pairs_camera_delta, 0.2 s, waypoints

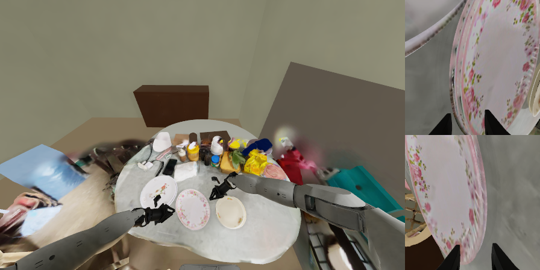R 63 428 765, -69 70 17, 59 41 70, 25. L -188 478 702, 66 34 67, 62 -74 -25, 26. Base. Camera 880, 0 -77 -64

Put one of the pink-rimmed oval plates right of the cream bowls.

R: position x=-5 y=+3 z=+0 grip=+1 | L: position x=+3 y=+1 z=+5 rotation rx=+0.1 ry=-0.1 rz=+0.5 grip=+1 | base forward=+0 left=+0 turn_left=+0.0
